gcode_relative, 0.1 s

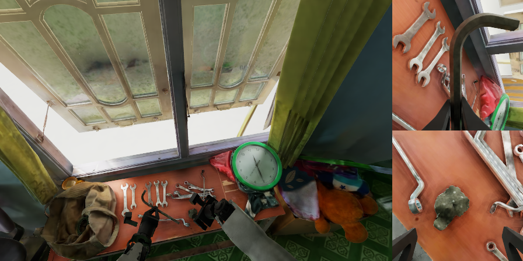R 458 42 72, 26 43 -86, 86 -52 0, 89. L 455 245 117, 88 -14 -45, 38 -34 86, 11. Base. Camera 159 61 1002, 65 0 -76, 0 -100 0

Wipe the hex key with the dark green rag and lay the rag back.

T1 G91 G1 X-1.2 Y1.9 Z-1.2 A-0.1 B0.1 C0.2 S88.9
T2 G91 G1 X0.0 Y0.0 Z0.0 A0.0 B0.0 C0.0 S0.0
